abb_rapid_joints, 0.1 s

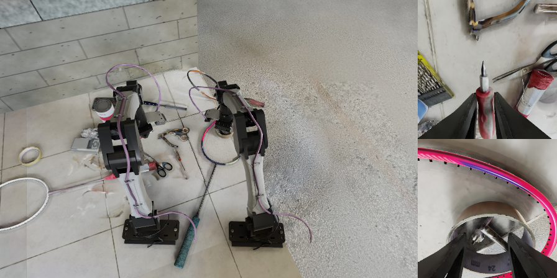R joints 14 139 114 -67 0 -58, 449 -81 19, -2 -1 -100, 95 -31 -2, 45. L joints 10 112 90 -68 0 70, 362 255 101, 0 0 -100, -86 -51 1, 18. Camera -176 -6 970, 51 0 -86, 2 -100 2
T_ROB_R: MoveAbsJ [14.0,139.0,114.5,-66.5,0.2,-58.0], vmax, fine, tool0;
T_ROB_R: g_MoveTo 44.8;
T_ROB_L: MoveAbsJ [10.1,112.4,89.7,-67.8,-0.1,69.7], vmax, fine, tool0;
T_ROB_L: g_MoveTo 18.0;

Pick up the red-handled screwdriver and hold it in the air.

T_ROB_R: MoveAbsJ [14.3,137.5,118.5,-71.7,0.1,-55.0], vmax, fine, tool0;
T_ROB_R: g_MoveTo 28.3;
T_ROB_L: g_MoveTo 0.0;
